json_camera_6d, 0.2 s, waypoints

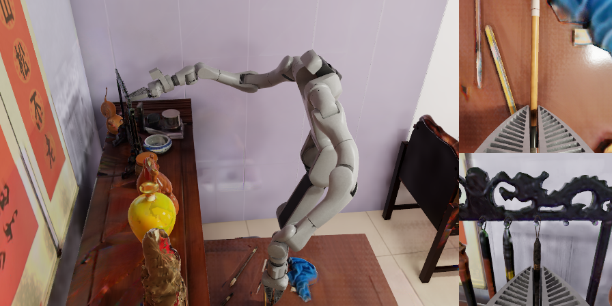R -512 -275 2043, -92 38 -10, -30 -54 79, 8. L 181 611 1678, -1 83 56, 94 20 -28, 8. Camera 1486, 0 -83 -56
{"right": {"position": [-0.512, -0.275, 2.043], "rotation": [-0.248, -0.752, -0.611, -0.305, -0.538, 0.786], "gripper": 0.008}, "left": {"position": [0.181, 0.611, 1.678], "rotation": [0.343, -0.527, 0.778, 0.939, 0.201, -0.278], "gripper": 0.008}}

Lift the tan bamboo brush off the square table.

{"right": {"position": [-0.514, -0.275, 2.040], "rotation": [-0.245, -0.753, -0.610, -0.308, -0.536, 0.786], "gripper": 0.000}, "left": {"position": [0.186, 0.602, 1.673], "rotation": [0.347, -0.526, 0.777, 0.938, 0.196, -0.286], "gripper": 0.000}}
